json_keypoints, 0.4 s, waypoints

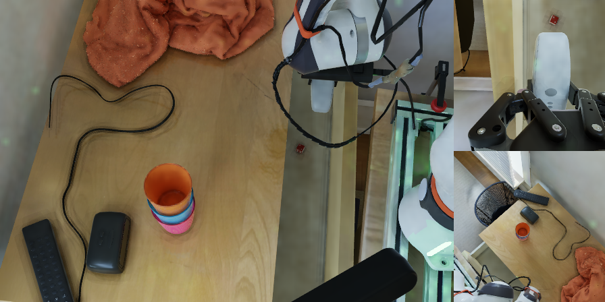R 231 -318 -66, -2 -1 -100, 100 10 -2, 52. Camera 298 394 967, 9 -43 -90, -98 -21 0
{"arm": {"points": [233.1, -317.0, 54.4, 195.2, -321.5, -64.9, 267.1, -314.6, -66.2]}}

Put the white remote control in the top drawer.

{"arm": {"points": [231.7, -318.8, 48.0, 188.9, -322.3, -71.9, 274.2, -315.7, -72.0]}}
